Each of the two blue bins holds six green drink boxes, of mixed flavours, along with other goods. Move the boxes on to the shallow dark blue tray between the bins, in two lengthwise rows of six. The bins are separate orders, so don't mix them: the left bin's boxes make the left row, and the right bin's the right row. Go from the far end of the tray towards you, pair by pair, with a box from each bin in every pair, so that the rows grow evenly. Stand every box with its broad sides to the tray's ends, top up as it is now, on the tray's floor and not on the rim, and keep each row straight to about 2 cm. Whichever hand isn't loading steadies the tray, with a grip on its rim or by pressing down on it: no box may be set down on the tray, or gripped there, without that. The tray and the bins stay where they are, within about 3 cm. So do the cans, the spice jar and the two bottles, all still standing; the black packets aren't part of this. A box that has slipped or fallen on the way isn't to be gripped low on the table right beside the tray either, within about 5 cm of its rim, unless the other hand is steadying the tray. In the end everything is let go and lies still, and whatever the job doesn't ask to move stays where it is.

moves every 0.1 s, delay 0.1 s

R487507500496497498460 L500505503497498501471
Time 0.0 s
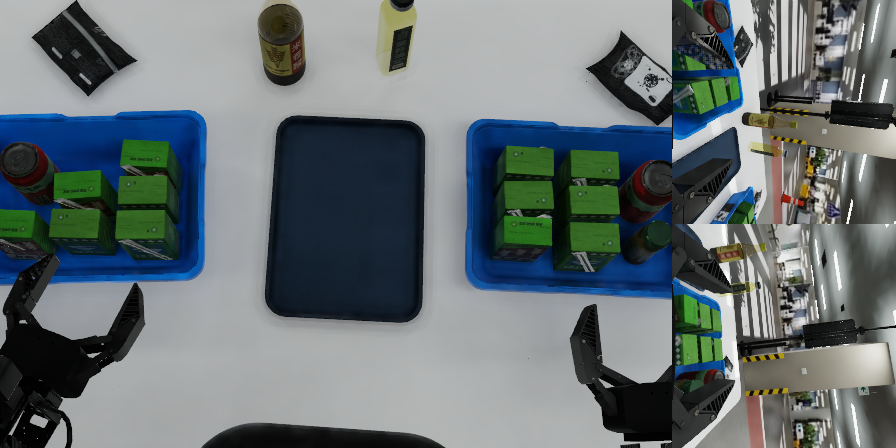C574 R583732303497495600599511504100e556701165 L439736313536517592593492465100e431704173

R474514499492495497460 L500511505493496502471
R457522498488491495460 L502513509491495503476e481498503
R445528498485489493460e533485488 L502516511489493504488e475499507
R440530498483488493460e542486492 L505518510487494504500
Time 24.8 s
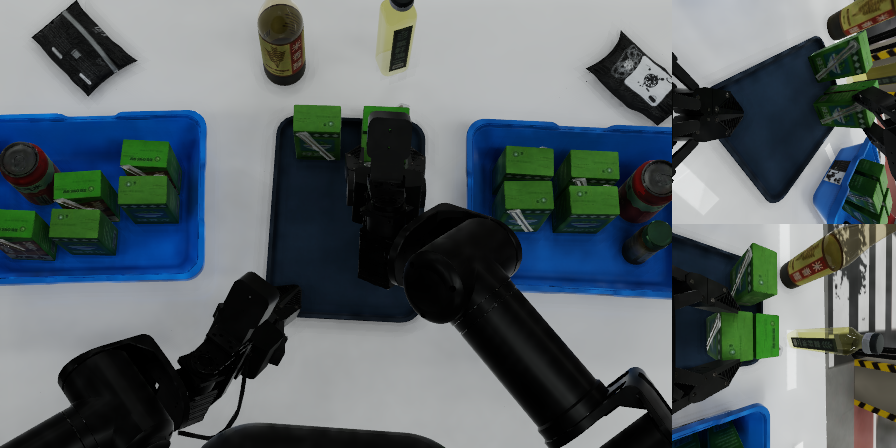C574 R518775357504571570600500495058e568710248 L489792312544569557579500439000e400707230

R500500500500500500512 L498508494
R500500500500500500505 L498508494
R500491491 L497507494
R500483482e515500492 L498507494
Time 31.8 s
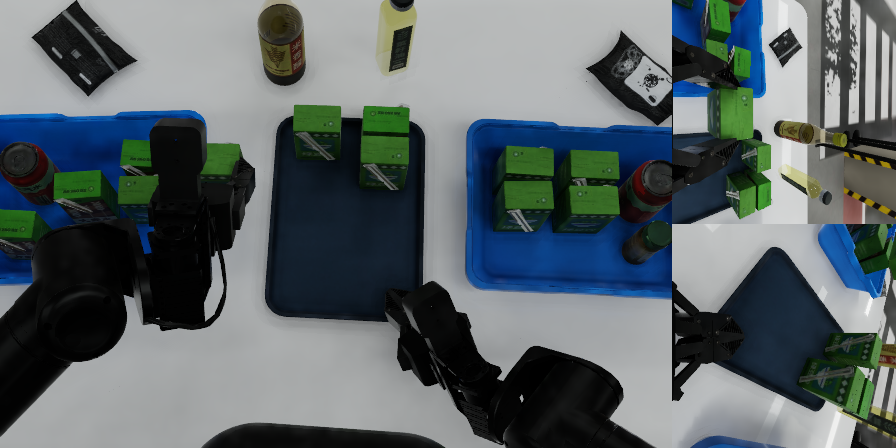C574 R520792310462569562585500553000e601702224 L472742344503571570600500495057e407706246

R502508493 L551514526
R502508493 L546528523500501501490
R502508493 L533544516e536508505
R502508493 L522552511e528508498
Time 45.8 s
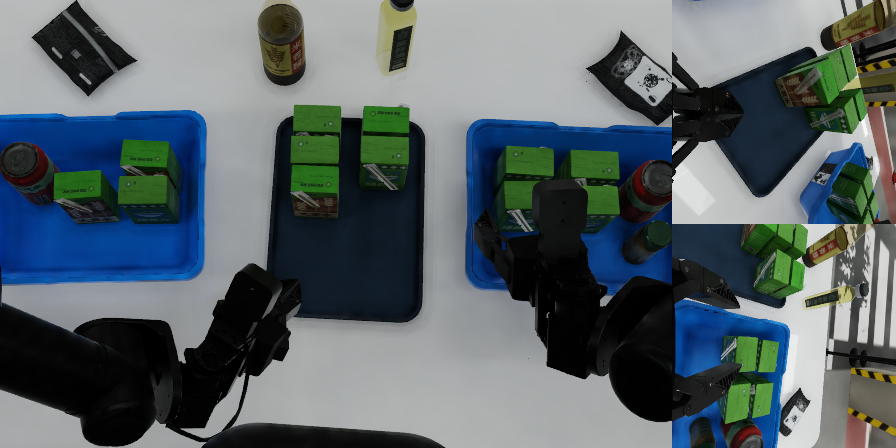C574 R560759335496571570600499506070e613689226 L489785311542570557581500441000e409677279

R518508523500506500500 L494509493500504501500
R508504511500503500500e493508502 L498505495
R502501504 L498503498
L499502499
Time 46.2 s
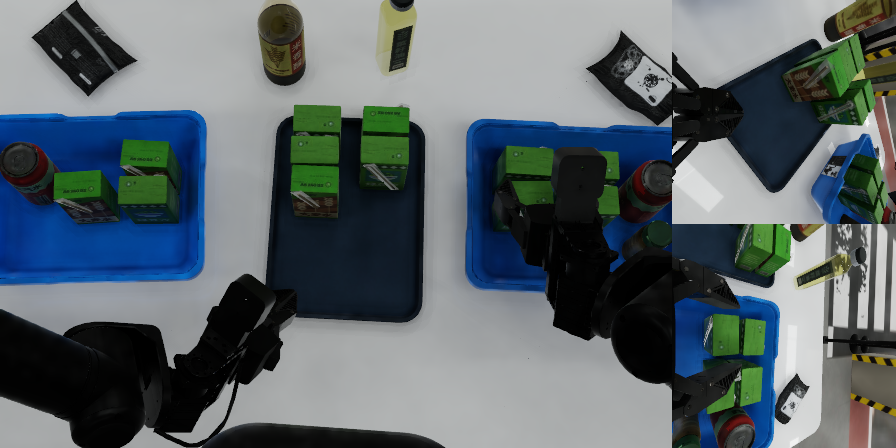C574 R565761341500571570600499501070e610692229 L488787309544570556579500438000e408677278

L499502499
L499502499
hold
hold
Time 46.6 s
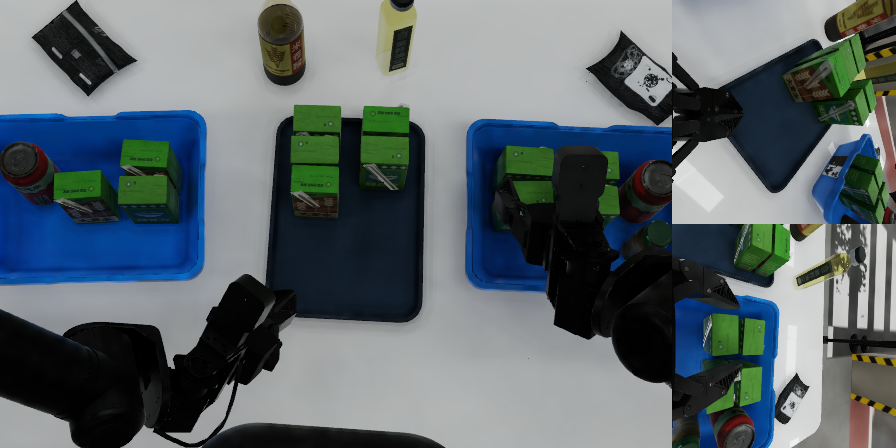C574 R565761341500571570600499501070e610693228 L487787309544571556578500438000e409678278

hold
R499510500500501500500 L503507503
R499521500 L506513507
R498527497 L505512505
R499526498 L501509502
R496522499 L499509499
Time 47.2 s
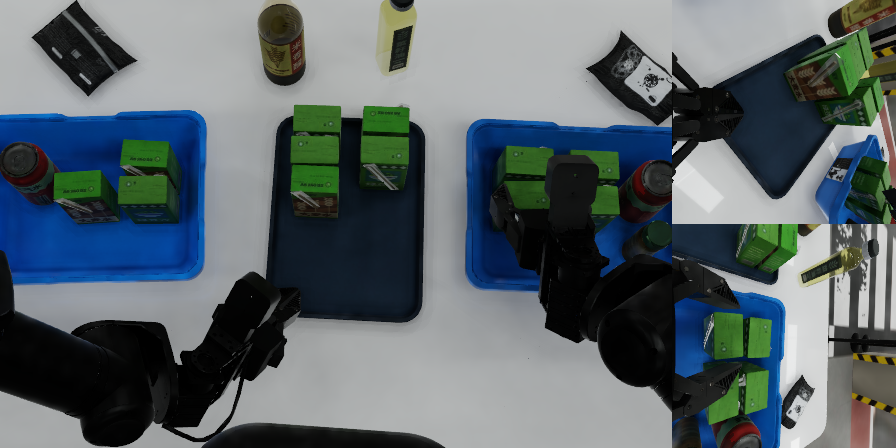C574 R565770341500571571600499500070e607696228 L488792311544570556578500438000e411680278

R494520498 L499509498
R495511499 L497508496
R498504499 L496508495
L496508494
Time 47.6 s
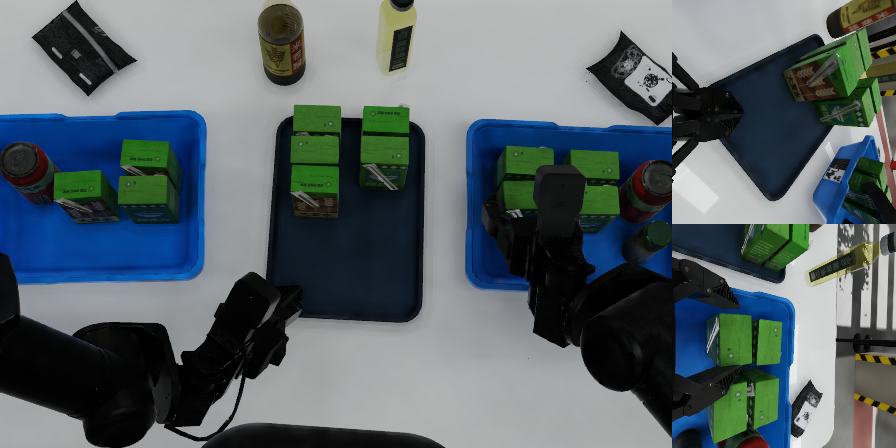C574 R563775341501571570600499500071e605698228 L489792312545569557579500438000e412682278

L495508494
L495508494
L495508494
L495508494
L495508494
R500500500500501501474 L495508494
R500500500500501501474 L495508494
R500500500500500500480 L495508494
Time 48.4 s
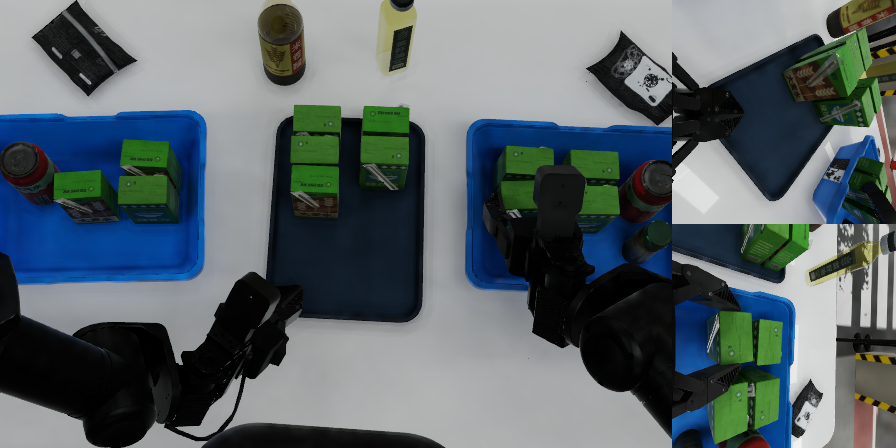C574 R563775341501571571600500499059e605698228 L489792312545569557579500438000e412682278

R499500500500500500487 L495508494
R499487499500500500488 L495508494
R499474498500500500489 L495508494
R502451502 L495508494
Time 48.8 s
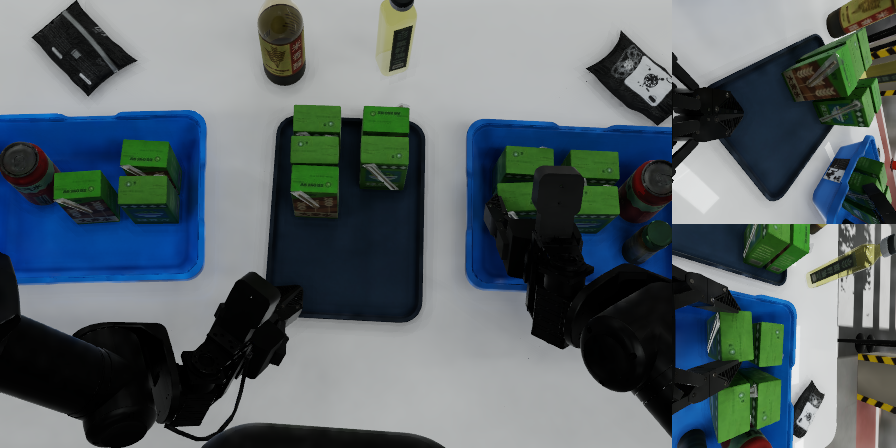C574 R562772339500572569600500500057e606696228 L489792312545569557579500438000e412682278

R504436504 L495508494
R498429506503501500490 L495508494
R494429506503502500490 L495508494
R469452505e485511516 L495508494
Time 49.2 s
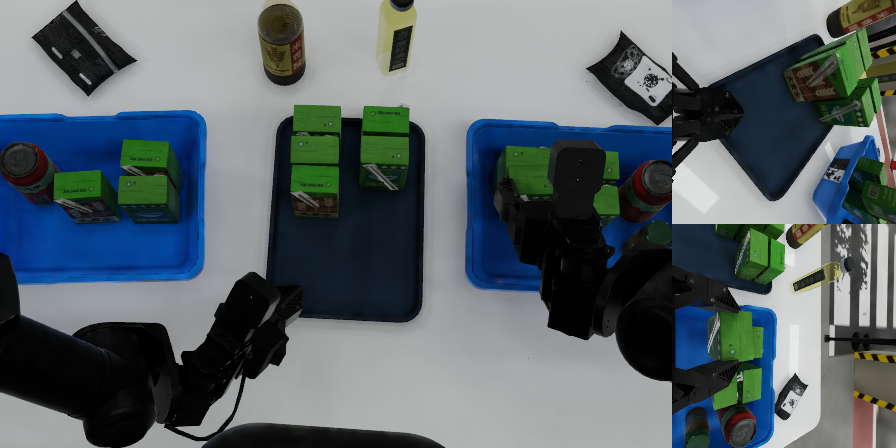C574 R561747338501573569600500498057e608693231 L489792312545569557579500438000e412682277

R449472506503501499490e467528522 L495508494
R432491502 L495508494
R434496503 L495508494
R440511504501501501490 L495508494
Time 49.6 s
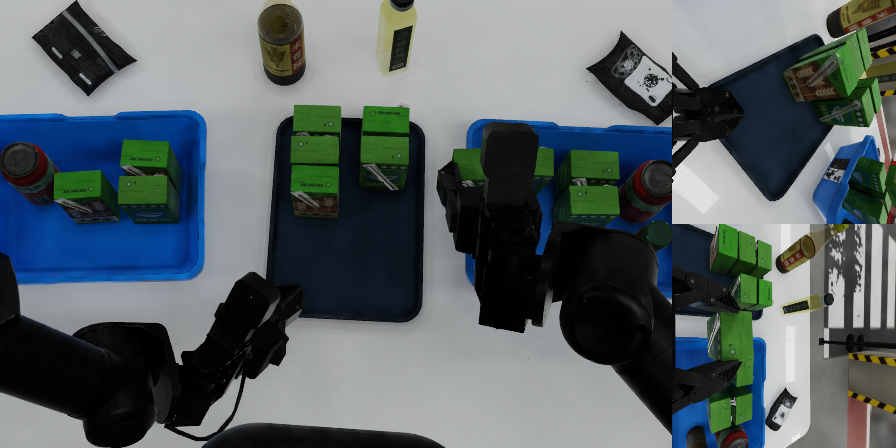C574 R537742339503571570600499497057e596702238 L489792312545569557579500438000e412682277

R444523506 L495508494
R460542506 L495508494
R473553508 L495508494
R489551508499502499490e476511496 L495508494
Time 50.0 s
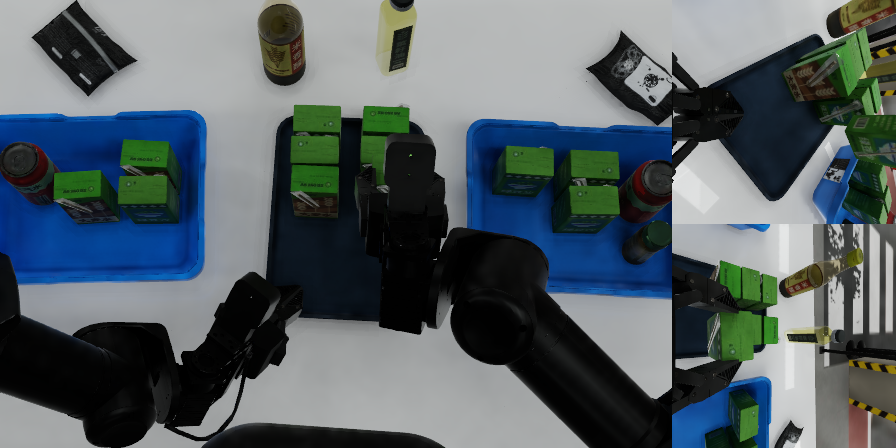C574 R519757342502570571600500497057e580709241 L489792312545569557579500438000e412682277

R493543506e479509497 L495508494
R499531509 L495508494
R503525509 L495508494
R503515508 L495508494
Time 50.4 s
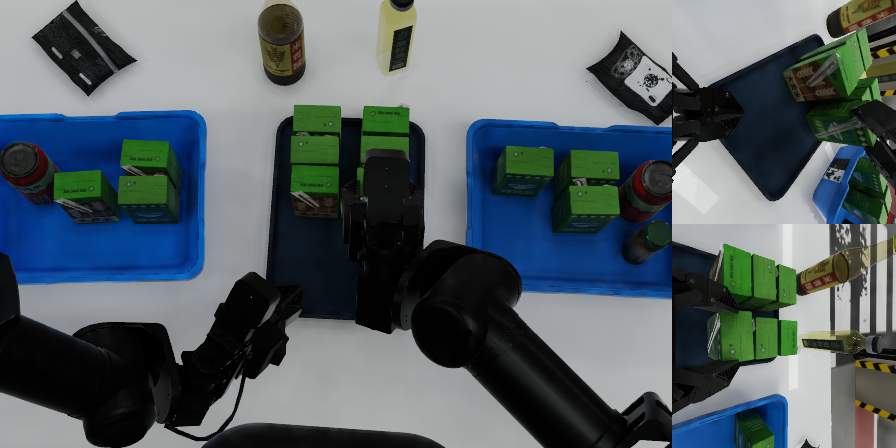C574 R517773344503571570600500496057e574712241 L489792312545569557579500438000e412682277

R502508505 L495508494
R502502504 L495508494
R502501502 L495508494
R502501501 L495508494
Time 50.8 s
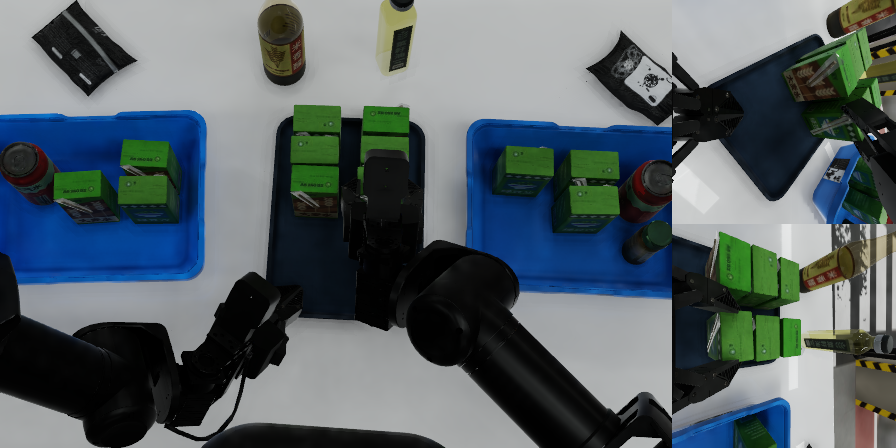C574 R517774345503571570600500495057e573712241 L489792312545569557579500438000e412682277

R502500501 L495508494
R502500501 L495508494
R502501501 L495508494
R502500500 L495508494
L495508494
L495508494
R502500500500501500515 L495508494
R501500500500501500515 L495508494
R500500500500500500512 L495508494
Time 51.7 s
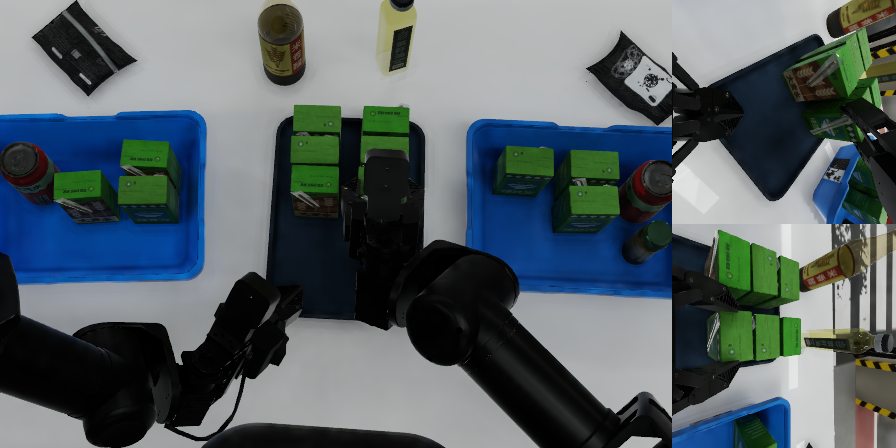C574 R517775345504571570600500495066e573712241 L489792312545569557579500438000e412682277

R499499500500500500505 L495508494
R499491492 L495508494
R499482483 L495508494
R505472473 L495508494
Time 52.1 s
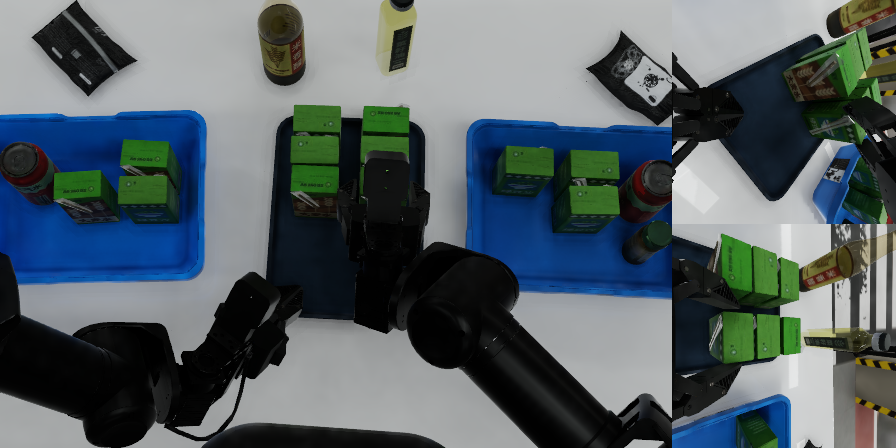C574 R517771342504571570600499495070e576712239 L489792312545569557579500438000e412682277

R511465467 L495508494
R533474482501499501500 L495508494
R551486497 L495508494
R565491505500499499500 L495508494
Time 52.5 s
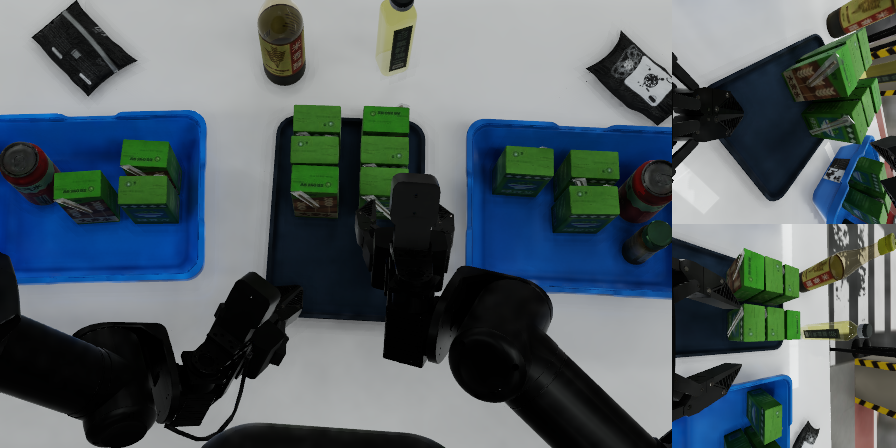C574 R530761334503571570600500496070e588708232 L489792312545569557579500438000e412682277

R561492505 L495508494
R563493506 L495508494
R562494505501500499500 L495508494
R563494505 L495508494
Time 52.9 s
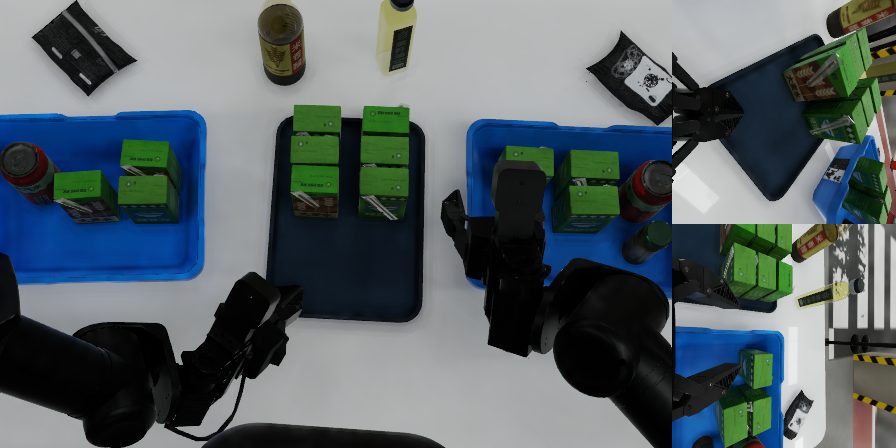C574 R555759337501571571600501498070e605697228 L489792312545569557579500438000e412682277

R563495504500499499500 L495508494
R561503504 L495508494
R559509504e515482488 L495508494
R543511502e507491490 L495508494
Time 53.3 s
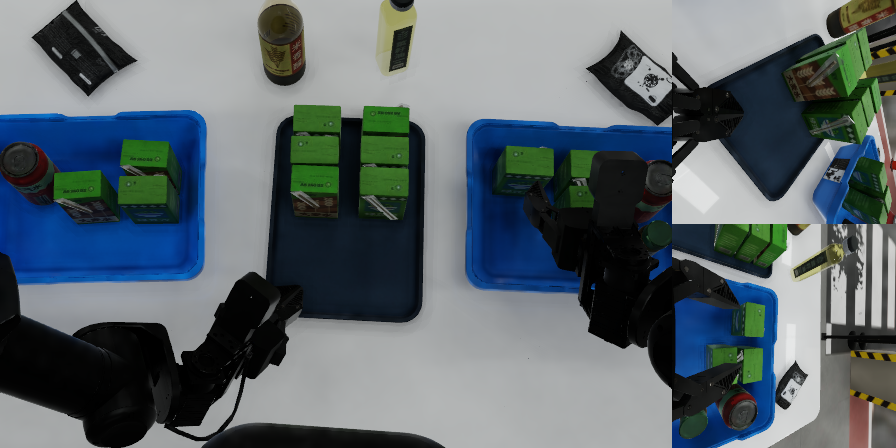C574 R578759339500571571600500500070e615687223 L489792312545569557579500438000e412682277

R530510501499500499500 L495508494
R514506500 L495508494
R507502500 L495508494
L495508494
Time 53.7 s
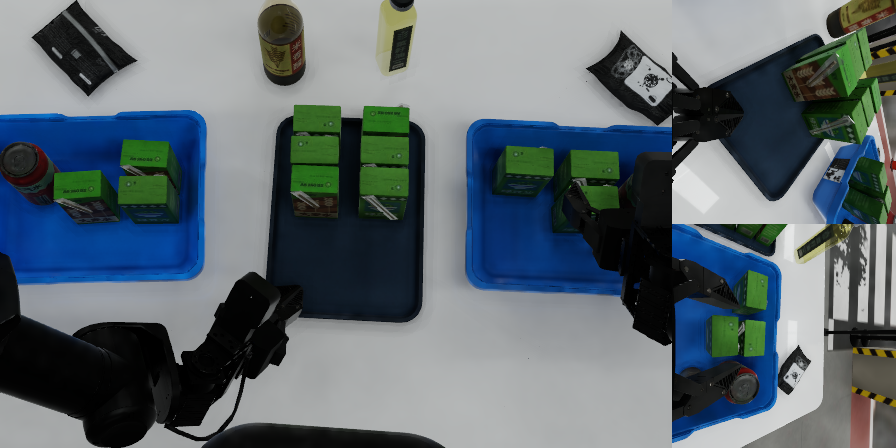C574 R586761339500571570600500500070e617685222 L489792312545569557579500438000e412682277

L495508494
L495508494
L495508494
L495508494
L495508494
R500510500501501500500 L495508494
R500521500501502500500 L495508494
R497528496 L495508494
R498526497 L495508494
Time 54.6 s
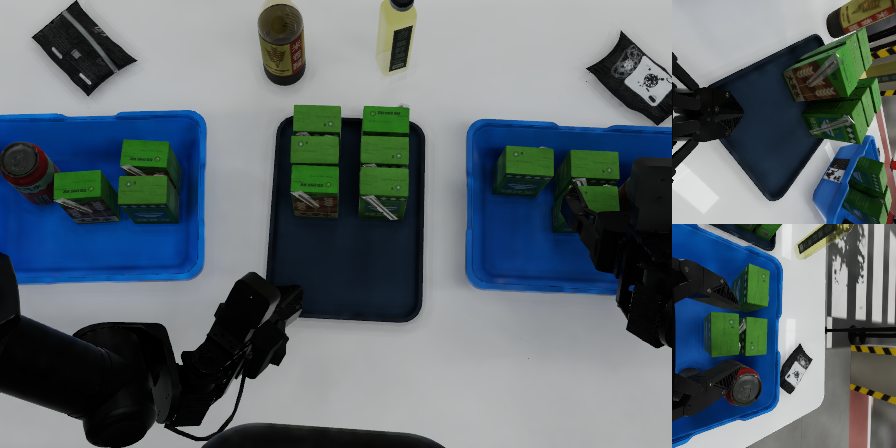C574 R586768339502570571600499498070e615688221 L489792312545569557579500438000e412682277

R499522499 L495508494
R499520500 L495508494
R499511500 L495508494
R499504500 L495508494
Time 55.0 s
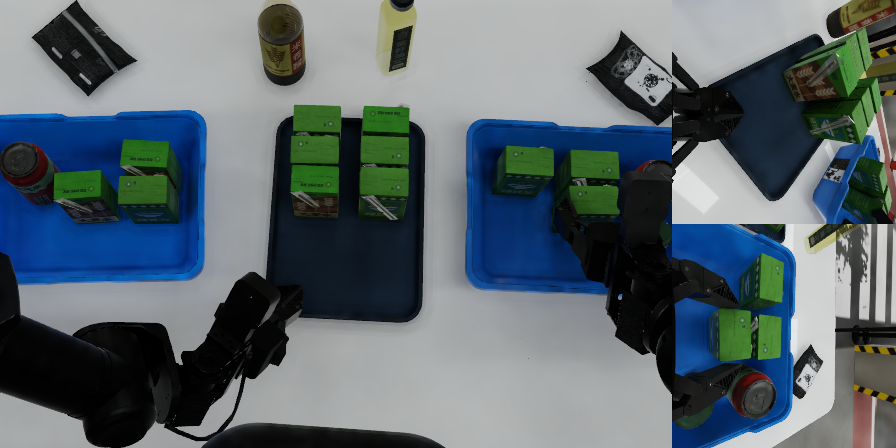C574 R586775339502571571600499498070e612691221 L489792312545569557579500438000e412682277

R498500501 L495508494
R498500501 L495508494
R498500501 L495508494
L495508494
L495508494
L495508494
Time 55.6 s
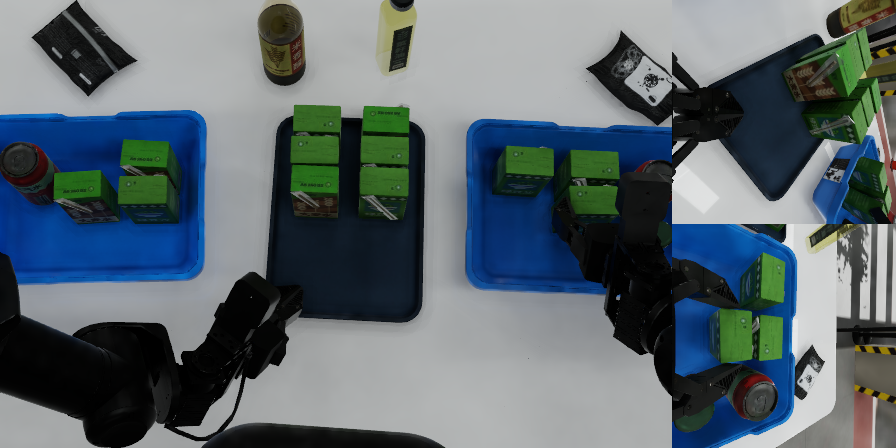C574 R586775339502571571600500498070e612692222 L489792312545569557579500438000e412682277

L495508494
R500500500500500500474 L495508494
R500500500500500500474 L495508494
R500499500500500500480 L495508494
R500500499499500500488 L495508494
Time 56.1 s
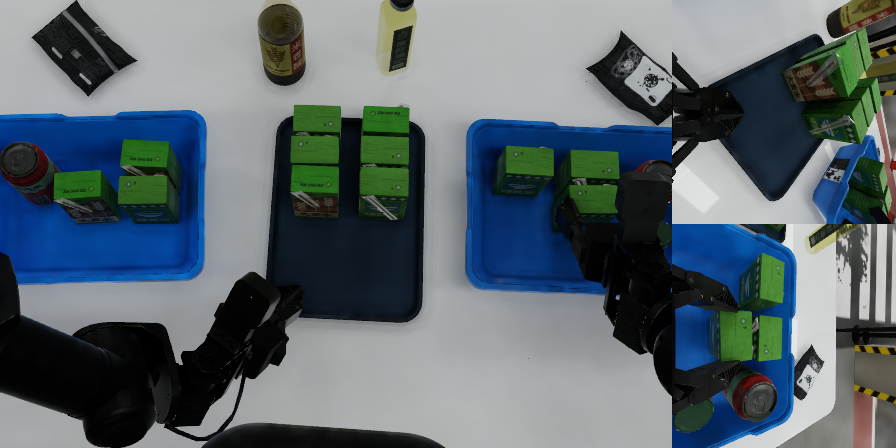C574 R586775339502570571600500498057e612691222 L489792312545569557579500438000e412682277

R499487498499500500489 L495508494
R498475497500500500489 L495508494
R486457500502500500490 L495508494
R473448500 L495508494
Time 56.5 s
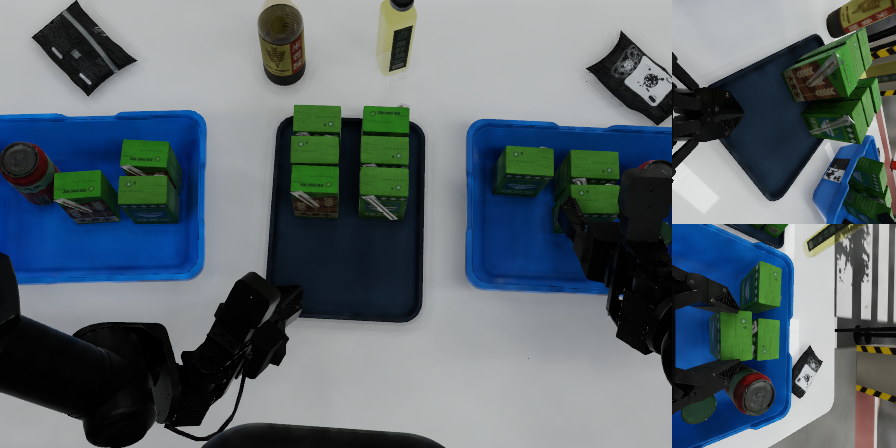C574 R584767337503572570600499497056e614689222 L489792312545569557579500438000e412682277

R462443501 L495508494
R462442502 L495508494
R454450501502500500490 L495508494
R446460498e479524516 L495508494
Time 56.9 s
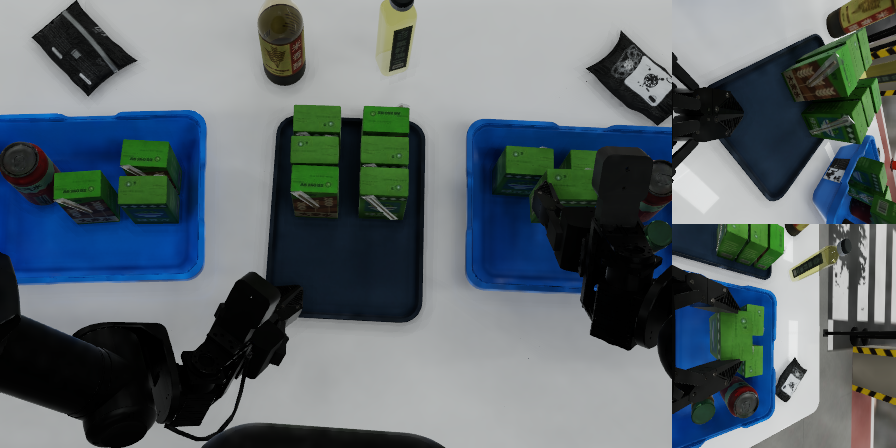C574 R569747336504572570600498496056e613690225 L489792312545569557579500438000e412682277

R437478493e469532516 L495508494
R435490492 L495508494
R433497490 L495508494
R433498490501500501490 L495508494
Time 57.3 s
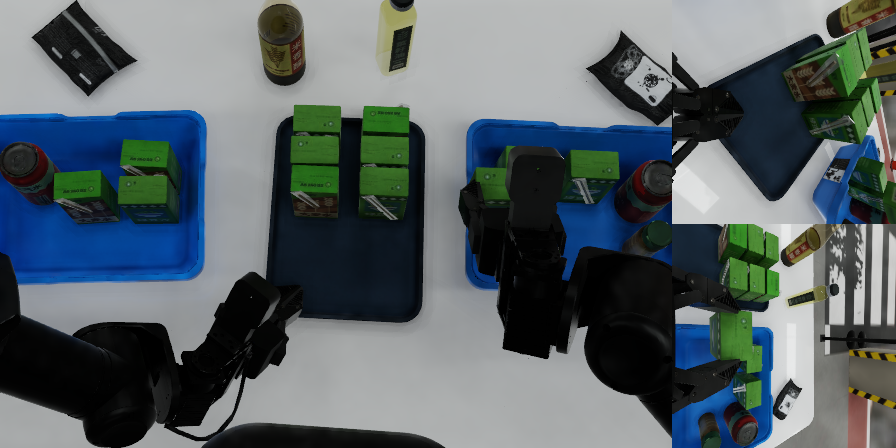C574 R543742332504571570600499496056e599701230 L489792312545569557579500438000e412682277

R438511492 L495508494
R442525494 L495508494
R460543499 L495508494
R472554505499500501490 L495508494
